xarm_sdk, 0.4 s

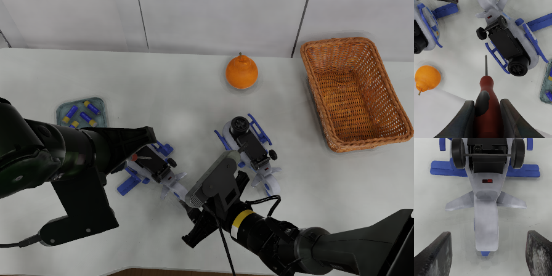R 253 44 95, 48 66 -58, 81 -58 1, 45. L 229 142 300, 44 -16 -88, -26 92 -30, 17. Camera 16 0 761, 48 4 -88, 7 -100 0
right.set_servo_cartesian([253.3, 43.5, 95.0, 179.3, -54.9, 54.9])
right.set_gripper_position(384)
left.set_servo_cartesian([229.5, 142.3, 300.3, -161.4, 21.4, -157.5])
left.set_gripper_position(149)

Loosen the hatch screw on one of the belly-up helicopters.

right.set_servo_cartesian([271.1, 68.3, 69.4, 179.8, -55.0, 54.0])
right.set_gripper_position(385)
left.set_servo_cartesian([229.4, 142.5, 300.1, -161.4, 21.4, -157.5])
left.set_gripper_position(0)
